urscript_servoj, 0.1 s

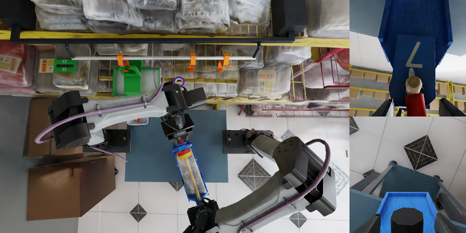R joints 135 100 73 -57 -13 -64, -264 -101 102, -23 -8 -97, -33 94 0, 43. L joints -71 102 73 -64 40 -92, -4 -16 122, -62 -16 -77, 34 -94 -8, 35. Camera 0 -4 775, 13 2 -99, 1 -100 -2
servoj([2.3542, 1.7387, 1.2698, -0.9960, -0.2259, -1.1098]) # right
rq_move(134) # right
servoj([-1.2458, 1.7825, 1.2710, -1.1117, 0.6965, -1.6020]) # left
rq_move(154) # left

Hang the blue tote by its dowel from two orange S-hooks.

rq_move(129) # right
servoj([-1.2458, 1.7825, 1.2710, -1.1127, 0.6984, -1.6020]) # left
rq_move(152) # left
